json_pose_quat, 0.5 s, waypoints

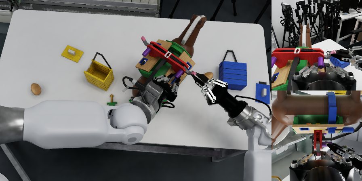R 553 -217 271, 59 79 18, -80 60 -1, 10. L 548 -167 263, 69 -52 -50, -59 -80 1, 15. Camera 184 -41 1081, 35 1 -94, 4 -100 0
{"right": {"position": [0.553, -0.217, 0.271], "rotation": [0.688, -0.291, 0.570, 0.342], "gripper": 0.010}, "left": {"position": [0.548, -0.167, 0.263], "rotation": [0.160, 0.823, -0.269, 0.474], "gripper": 0.015}}

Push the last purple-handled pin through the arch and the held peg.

{"right": {"position": [0.553, -0.215, 0.271], "rotation": [0.688, -0.292, 0.570, 0.343], "gripper": 0.000}, "left": {"position": [0.549, -0.167, 0.263], "rotation": [0.161, 0.823, -0.269, 0.474], "gripper": 0.027}}
